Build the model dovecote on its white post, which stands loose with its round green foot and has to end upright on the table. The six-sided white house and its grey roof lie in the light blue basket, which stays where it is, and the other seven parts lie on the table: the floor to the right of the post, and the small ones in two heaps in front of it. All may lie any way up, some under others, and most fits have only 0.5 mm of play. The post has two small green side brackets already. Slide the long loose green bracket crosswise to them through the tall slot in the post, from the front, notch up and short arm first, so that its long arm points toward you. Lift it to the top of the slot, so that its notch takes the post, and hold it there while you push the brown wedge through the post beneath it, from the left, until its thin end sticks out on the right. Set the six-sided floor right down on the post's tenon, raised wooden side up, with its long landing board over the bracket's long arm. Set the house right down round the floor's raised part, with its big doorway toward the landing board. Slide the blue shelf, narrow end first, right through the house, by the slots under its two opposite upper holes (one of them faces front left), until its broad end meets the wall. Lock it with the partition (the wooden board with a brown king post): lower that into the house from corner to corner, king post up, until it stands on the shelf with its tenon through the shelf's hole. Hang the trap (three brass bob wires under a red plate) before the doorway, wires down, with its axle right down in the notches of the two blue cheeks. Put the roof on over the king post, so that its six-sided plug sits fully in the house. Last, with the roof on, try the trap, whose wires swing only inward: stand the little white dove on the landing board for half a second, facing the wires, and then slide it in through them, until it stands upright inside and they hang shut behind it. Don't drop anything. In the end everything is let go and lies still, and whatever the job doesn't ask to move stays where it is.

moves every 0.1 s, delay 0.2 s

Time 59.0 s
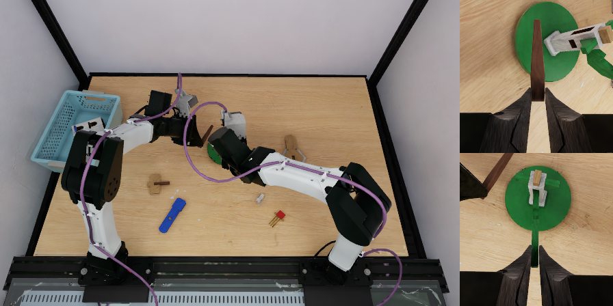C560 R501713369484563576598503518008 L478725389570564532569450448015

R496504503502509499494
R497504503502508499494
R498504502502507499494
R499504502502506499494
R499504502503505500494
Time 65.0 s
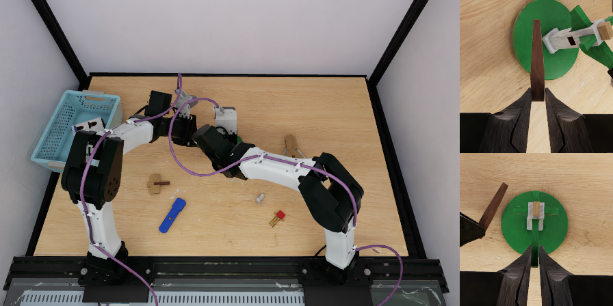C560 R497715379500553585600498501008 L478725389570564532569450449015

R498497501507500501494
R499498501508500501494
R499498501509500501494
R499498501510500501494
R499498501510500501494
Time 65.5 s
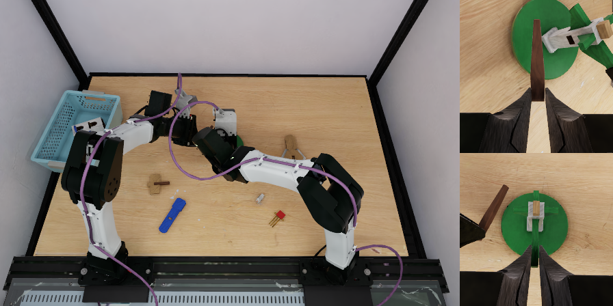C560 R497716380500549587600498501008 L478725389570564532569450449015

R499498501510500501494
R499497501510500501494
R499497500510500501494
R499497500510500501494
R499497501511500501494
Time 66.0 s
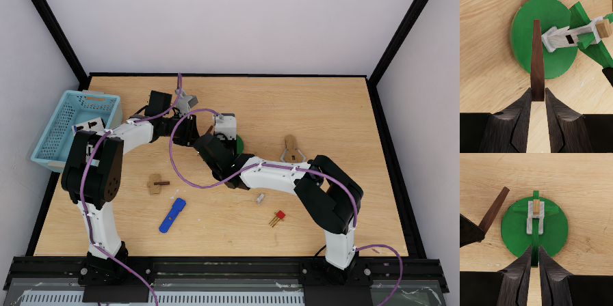C560 R497717380500543590600498501008 L478725389570564532569450449015

R499497501511500501494
R499497501511500501494
R499496501511501501494
R499496501511501501494
R499496502512502501494
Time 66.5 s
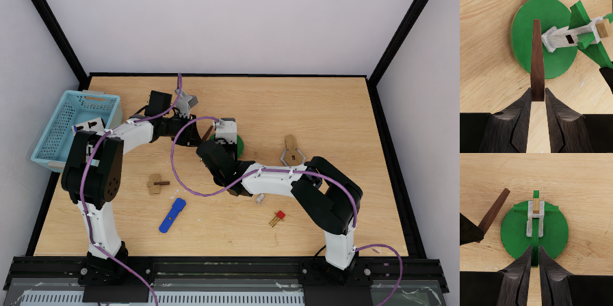C560 R497718380498537593600498503008 L478725389570564532569450449015

R500495502510502501494
R500494502508502501494
R500494501506502501494
R499494501506501502494
R499494500505501502494
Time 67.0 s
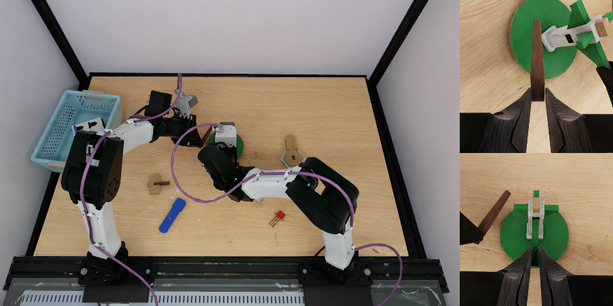C560 R497719380498531595600497503008 L478725389570564532569450449015

R500494501505502502494
R500493502504502502494
R500493502503502501494
R501493502503502502494
R501493502502502502494
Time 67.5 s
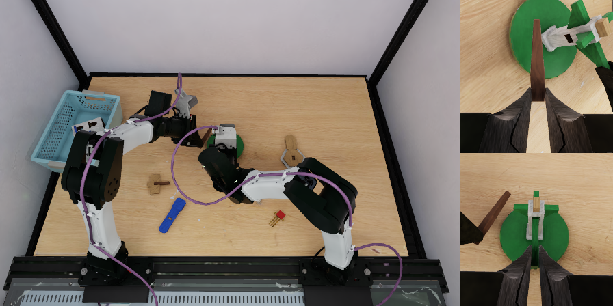C560 R497719380498528596600497503008 L478725389570564532569450449015

R501493502502501502494
R501493502
R500494501
R500494501
R500494502500501502494
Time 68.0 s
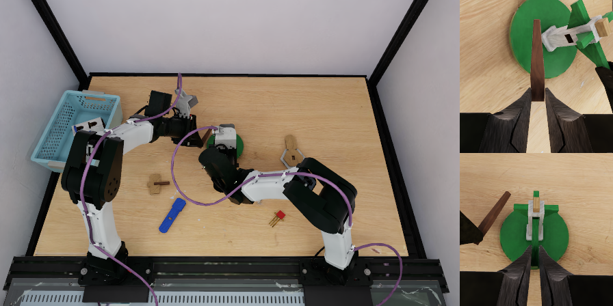C560 R497719380498528596600497503008 L478725389570564532569450449015

R502494504498501502494
R501494504496500502494
R500494503494500501494
R500493504493499501494
R501494504491498501494
R501494504492498502494
R501494504493498502494
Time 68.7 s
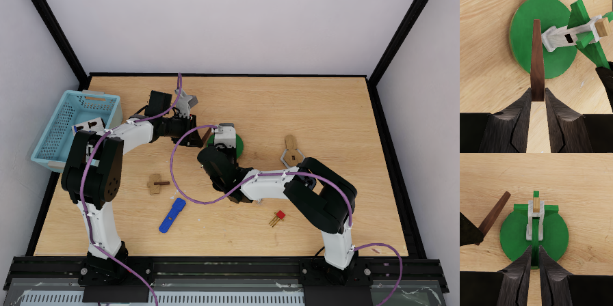C560 R496719380499529596600497502008 L478725389570564532569450449015

R501495504494498501494
R501495504495498501494
R501495505495498501494
R501495505495498501494
R500494505496497502494
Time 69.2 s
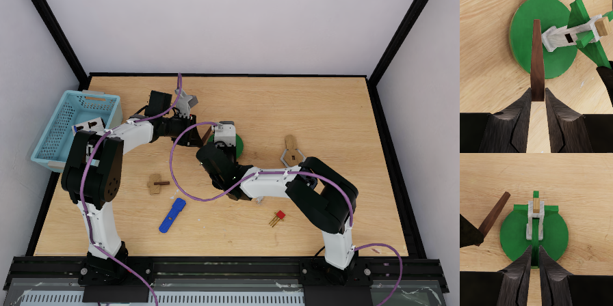C560 R496718380500531595600497501008 L478725389570564532569450449015

R500494504496497502494
R500493504497497502494
R500493504497497502494
R500492504498497502494
R500491504498497502494
R500491504498497502494
R500491504498497502494
R500491504498497502494
R500491504498497502494
R499492503499497502494
R499492502
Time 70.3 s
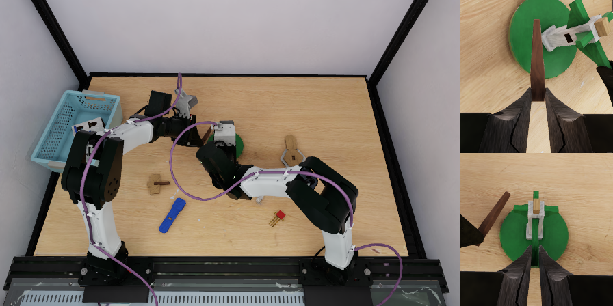C560 R496718380499532595600497502008 L478725389570564532569450449015

R498493501
R498493501
R498494500
R498494500
R498494500
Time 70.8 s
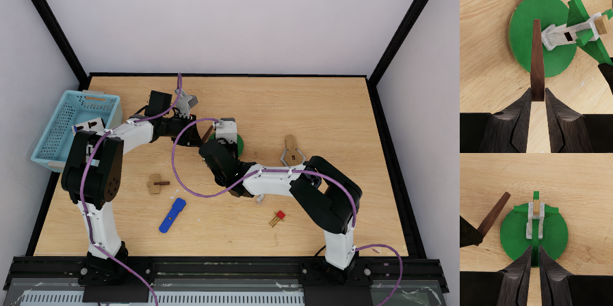C560 R497718381497534594600497505008 L478725389570564532569450449015

R498494500
R498494500
R498495500
R498495500
R498495500
R498496501
R498496500
R498497500
R499498500
R499498501
hold
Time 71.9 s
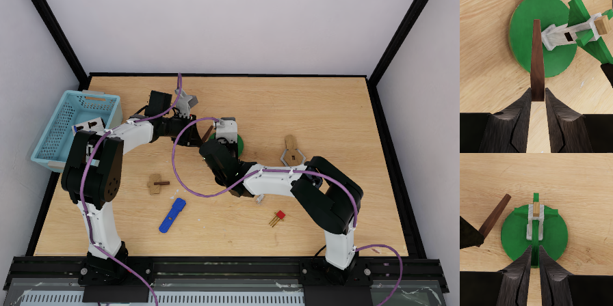C560 R497717381497534594600497505008 L478725389570564532569450449015

hold
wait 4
R499501500502501500494
R499500501503500501494
R499501501505500501494
R500501501507501501494
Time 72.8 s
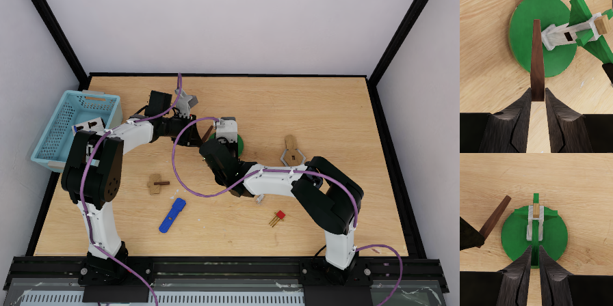C560 R497716381497533594600497504008 L478725389570564532569450449015

R500501501508501501494
R499501502508501501494
R499501502508501501494
R499502502508501501493
R499503499507501501494 L500500498
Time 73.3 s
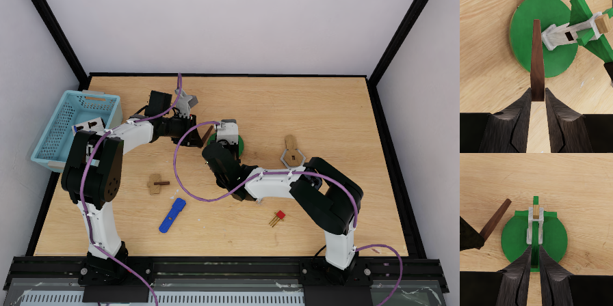C560 R497716381496528596600497505008 L478725389570564532569450449015

R499504496506501501494 L500500495
R499504494504501500494 L500500493
R498505492503501500494 L500499492
R498505492 L501495493
R498505491502500501494 L502491494503500499490
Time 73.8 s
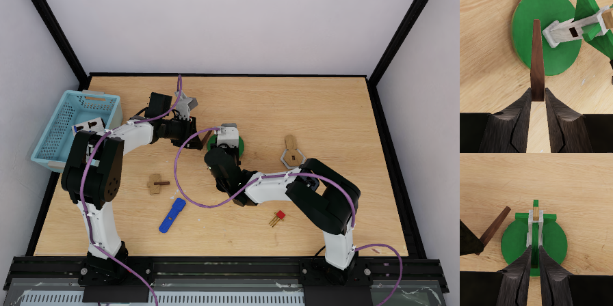C560 R497716380496522598600497505008 L478727387570565531570449450015

R498505490 L503489495504500499490
R498505490502500501494 L504490495504500499490
R498505492 L504491498504500499490
R498504494 L504492500504500499490
R499504496 L504492502504500499490
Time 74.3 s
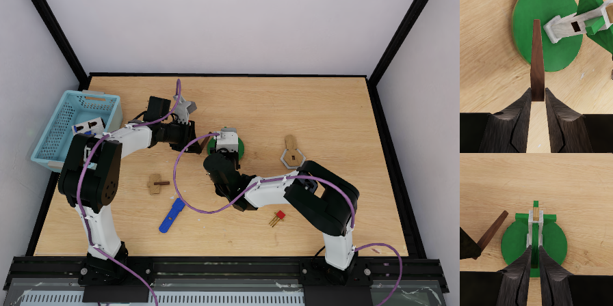C560 R497716378497519598600497503008 L477727384570565530570449450015

R499504497 L504492502503499499490
R499504498 L504492502503500500490
R498504498 L504492502503500500490
R498504498 L503493502503500500490
R498504498 L501495503
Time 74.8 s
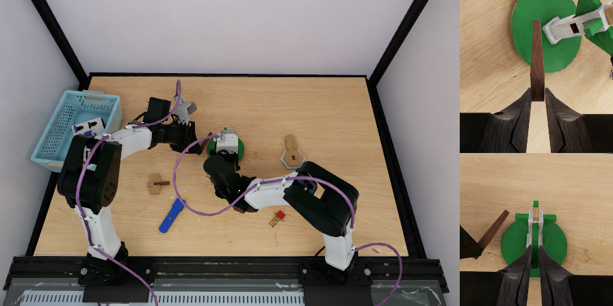C560 R497716377497518598600497503008 L477727383570565531569449450015

R499503499 L499498503
R499503500 L499501502
R499503500 L498502501
R499503500 L499502501
R499503500 L499502501
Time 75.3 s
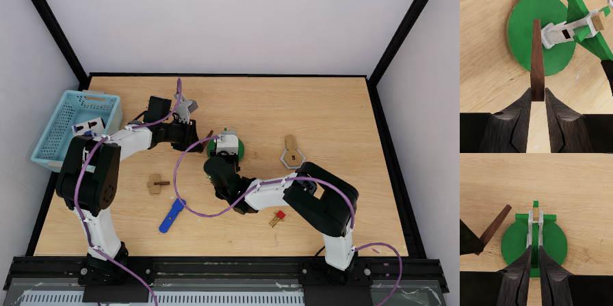C560 R497716377497518598600498503008 L478725384571563532569450448015

R499503500
R499503500
R499503500
R499503500
R499503500
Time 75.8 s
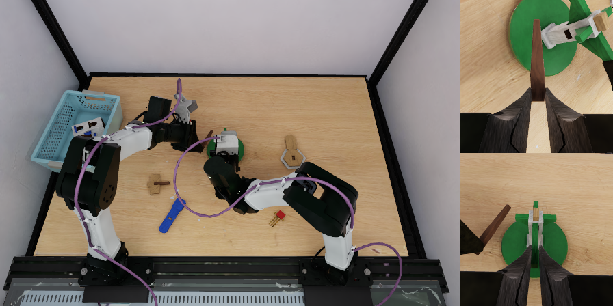C560 R497716377497518598600498503008 L478725384570564532569450448015

R499503500
R499503500
R499503500500499499494
R499503500501499499494
R499503500
R499503499502499498494
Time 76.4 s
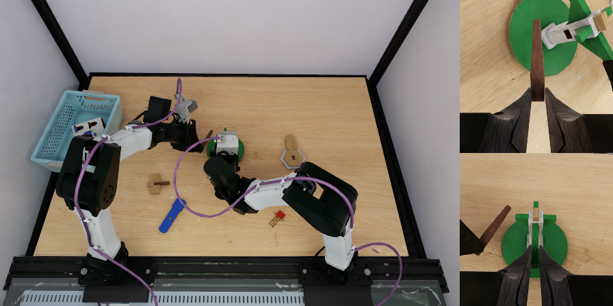C560 R497716377498517598600498503008 L478725384570564532569450448015

R500503499
R500503499
R500502499502499498494
R499503499
R499503499502500498494
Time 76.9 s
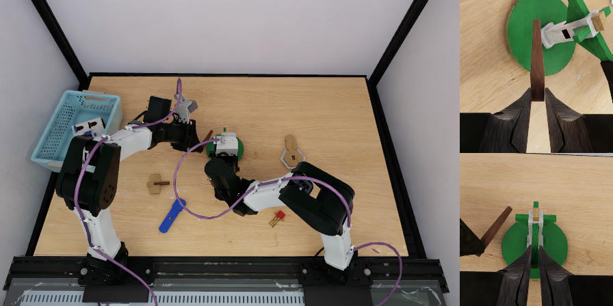C560 R497716377497515599600498503008 L478725384570564532569450448015

R499502499
R499502499502500498494
R499503499
R499503499502499499494
R500502499
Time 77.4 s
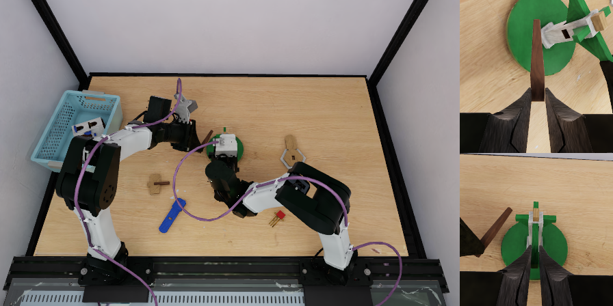C560 R496716377498511599600497503008 L478725384570564532569450448015

R500502499502499499494
R500503499
R499503499502500499494
R499502499502500499494
R500502500503500499494
